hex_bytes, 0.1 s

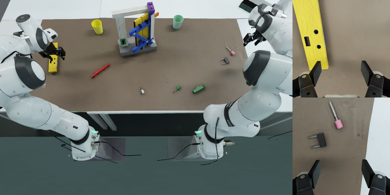R 654 850 735, -1 100 10, 100 0 9, 69. L -589 938 687, 0 100 4, 100 -1 9, 75. Camera 1034, 0 92 40, 100 0 0

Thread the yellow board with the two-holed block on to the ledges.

8008008008008008003777FB7A781580B7EE7DD243
